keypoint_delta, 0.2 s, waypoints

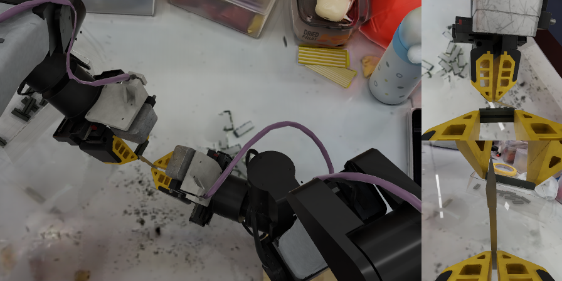R -34 789 290, -88 21 42, 37 -23 90, 4. L -66 725 301, 63 71 -31, -43 -1 -90, 27. Camera 866, 4 92 39, 100 -4 0

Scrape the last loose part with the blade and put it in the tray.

R499497500501496503497498495 L500500500512500524489499476
